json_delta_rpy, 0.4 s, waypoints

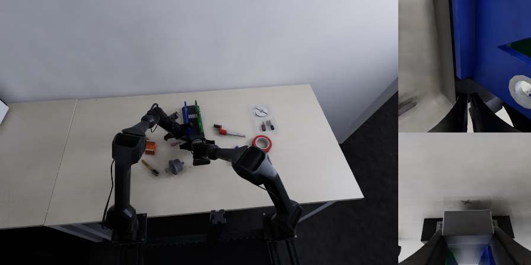R 388 32 35, 62 8 -78, -12 99 0, 40. L 411 78 41, -6 -58 -81, 10 -81 58, 4. Camera -173 20 1005, 54 0 -84, -2 -100 -1

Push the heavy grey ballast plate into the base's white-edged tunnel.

{"right": {"position": {"x": 8.3, "y": 1.8, "z": 1.1}, "rotation": {"roll": 0.2, "pitch": -0.3, "yaw": 0.2}, "grip": 0.00}, "left": {"position": {"x": -0.2, "y": 0.1, "z": 0.0}, "rotation": {"roll": 0.1, "pitch": -0.1, "yaw": 0.0}}}
